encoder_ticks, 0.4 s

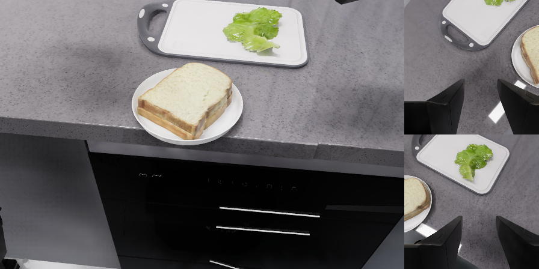R joints 22 76 89 -65 -1 -6, 301 -168 211, 56 24 -79, 46 -89 5, 36. L joints -8 88 105 -76 11 42, 340 213 211, 47 -26 -84, -74 -64 -22, 35. Camera -177 6 420, 69 3 -72, 8 -100 3
2296,2907,3057,1306,2037,1979,36,1954,3050,3240,1183,2169,2521,35

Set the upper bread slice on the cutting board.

2493,3007,3030,1318,2030,1934,35,1876,3191,3257,1110,2256,2932,35
